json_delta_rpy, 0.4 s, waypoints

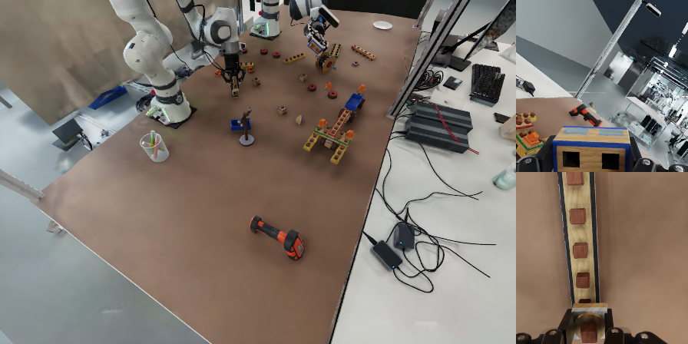R 180 -238 57, 14 -17 -98, 77 63 0, 31. L 539 -78 288, 32 -95 3, -79 -25 56, 64. Camera 821 -1087 765, -29 48 -83, 87 49 -2

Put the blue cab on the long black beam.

{"right": {"position": {"x": -0.3, "y": -3.3, "z": -2.2}, "rotation": {"roll": 0.2, "pitch": 0.0, "yaw": 0.2}, "grip": 0.00}, "left": {"position": {"x": 0.1, "y": 0.1, "z": 0.1}, "rotation": {"roll": 0.0, "pitch": 0.1, "yaw": 0.0}, "grip": 0.27}}
